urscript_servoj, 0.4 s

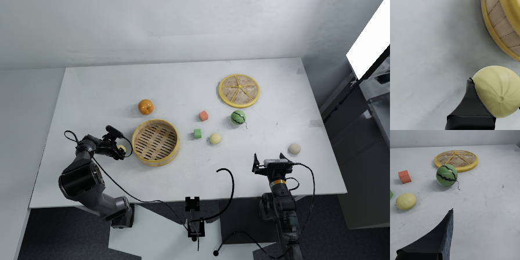R joints 2 0 0 -6 25 6, 175 -306 140, 93 -2 -37, -3 -100 -1, 100. L joints 24 88 -40 -30 40 82, 272 340 53, 27 -21 -94, -60 -80 0, 47. Camera -163 -1 1053, 46 -1 -89, -5 -100 -1
servoj([0.0299, 0.0087, 0.0034, -0.0968, 0.4404, 0.1124]) # right
rq_move(0) # right
servoj([0.4113, 1.5378, -0.6953, -0.5293, 0.6990, 1.4251]) # left
rq_move(136) # left

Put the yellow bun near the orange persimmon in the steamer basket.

servoj([0.0415, 1.4524, -0.9165, -0.2824, 0.8214, 0.7060]) # left
rq_move(246) # left
